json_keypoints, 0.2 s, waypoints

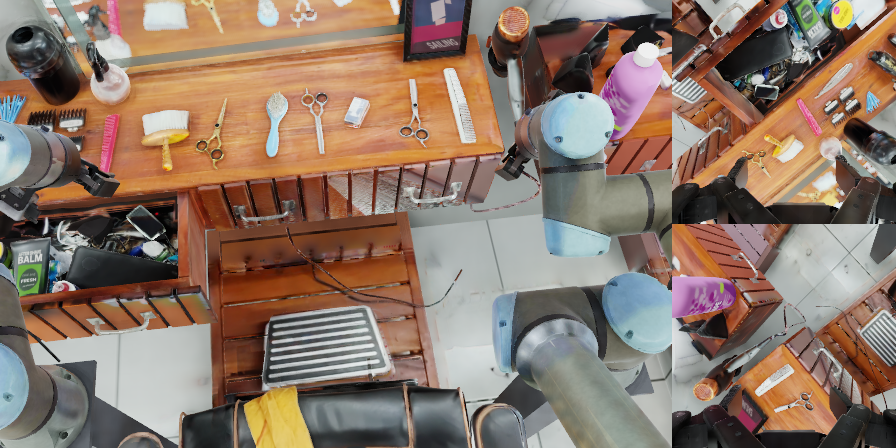R 304 -367 443, 51 -11 -86, -62 64 -45, 87. L 318 328 477, 50 -1 -87, 56 77 31, 88. Camera -260 -21 1334, 45 -3 -89, -11 -99 -2
{"right": {"points": [243.3, -354.3, 545.8, 337.6, -401.6, 467.4, 270.7, -332.9, 419.0]}, "left": {"points": [258.2, 329.6, 580.6, 348.3, 369.4, 493.4, 287.9, 287.0, 459.8]}}

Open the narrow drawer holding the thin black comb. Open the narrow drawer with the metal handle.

{"right": {"points": [209.6, -270.4, 441.2, 314.5, -303.2, 369.0, 228.7, -274.3, 311.2]}, "left": {"points": [227.7, 230.6, 501.5, 329.3, 256.4, 422.0, 248.7, 203.4, 374.5]}}
